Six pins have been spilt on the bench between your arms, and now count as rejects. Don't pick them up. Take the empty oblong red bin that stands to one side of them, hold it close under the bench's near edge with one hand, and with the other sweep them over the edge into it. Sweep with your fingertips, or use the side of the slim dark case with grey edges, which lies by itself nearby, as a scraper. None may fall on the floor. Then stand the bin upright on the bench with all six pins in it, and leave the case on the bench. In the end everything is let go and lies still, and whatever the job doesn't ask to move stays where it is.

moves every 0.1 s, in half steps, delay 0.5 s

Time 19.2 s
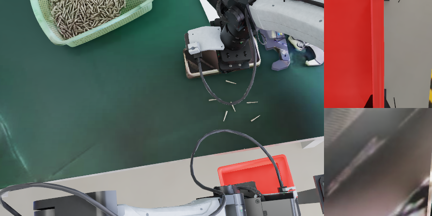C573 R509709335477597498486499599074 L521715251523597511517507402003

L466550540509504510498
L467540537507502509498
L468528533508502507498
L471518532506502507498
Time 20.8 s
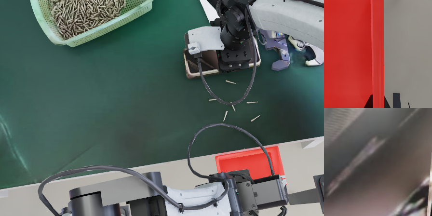C573 R509709335477597498486499599074 L519731260521597515513512402003

L495504502
L497502503
L497502503
hold
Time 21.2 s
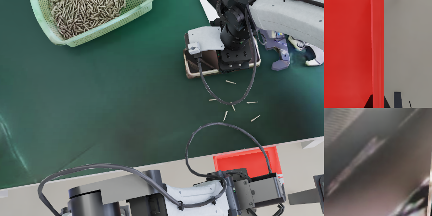C573 R509709335477597498486499599074 L517732261520597515513513402003

hold
hold
R500500494
R500504487503498499490
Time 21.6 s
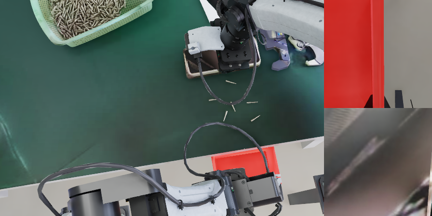C573 R509709335477597498486499599074 L516733261520597515512513402003

R503508480
R505508474504500500490
R508508462
R510506450
R511506442
R510508444
R513508449
R515506450
R517506449500498494490
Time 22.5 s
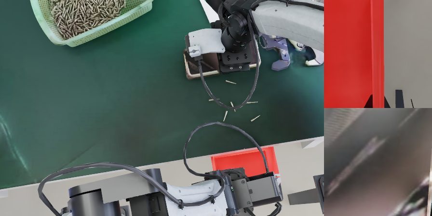C573 R509709334475597501487495599074 L516733262519597515512513402003

R517506449500498494490
R516506451502498494490
R518504453502498494490
R518506453502500494490
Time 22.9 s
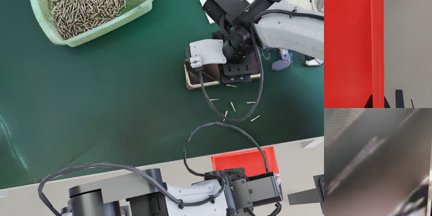C573 R509709327474597500487496599074 L516733262519597516512513402003

R518500451504498495490
R523500445505500493490
R521500450504500495490
R517502460506500496490
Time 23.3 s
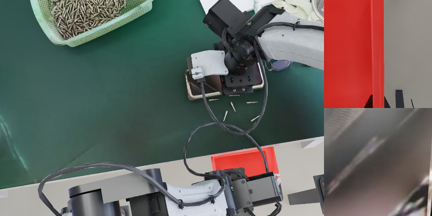C573 R509709321474597499487498599074 L516733262519597516512513402003

R519502462506500496490
R516504463507500494490
R517506461507500494490
R517510461507500494490
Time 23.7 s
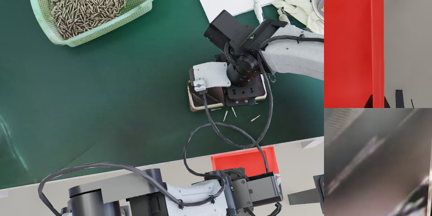C573 R511709314475597497486499599074 L516733262519597516512513402003

R519514460506502496490
R522514459505502493490
R526514454503502493490
R526512452501500492490
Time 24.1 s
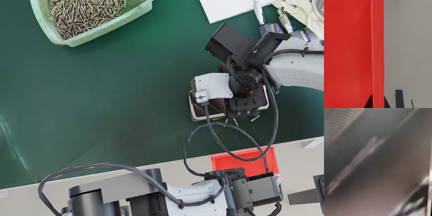C573 R511709308475597498486499599074 L516733262519597516512513402003

R528510455503500493490
R527506457503500493490
R528506459505500493490
R526504460505500493490
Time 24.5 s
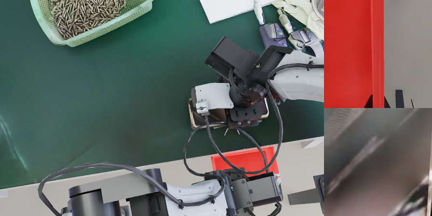C573 R511709303474596499486497599074 L516733262519597516512513402003

R525502462507500494490
R522506476507500494490
R520504480508502495490
R522502482508502495490
